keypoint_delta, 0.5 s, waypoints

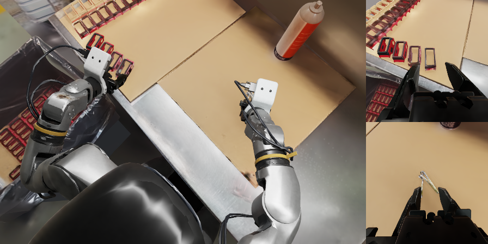R 196 674 237, 16 80 59, 96 2 -28, 35. L -185 639 318, 34 65 68, 90 -1 -44, 49. Camera 693, 0 96 26, 100 0 0

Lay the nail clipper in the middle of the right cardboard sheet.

R502507498489501504517500496 L500500500504500498496501502
